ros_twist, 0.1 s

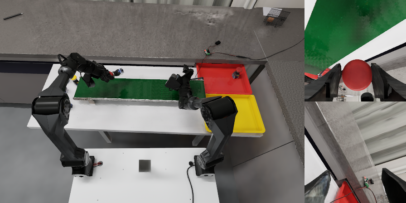R 454 -203 170, 99 -1 -13, 11 -40 91, 71. L 419 183 184, 29 -51 -81, 81 58 -8, 37. Camera -153 -37 896, 50 0 -87, -1 -100 0

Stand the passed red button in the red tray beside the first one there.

right_twist: {linear: {x: -0.018, y: 0.135, z: 0.025}, angular: {x: -0.50, y: -0.05, z: 0.36}}
right_gripper: {position: 0.072}
left_twist: {linear: {x: 0.022, y: -0.116, z: -0.002}, angular: {x: -0.59, y: 0.18, z: 0.22}}
left_gripper: {position: 0.022}
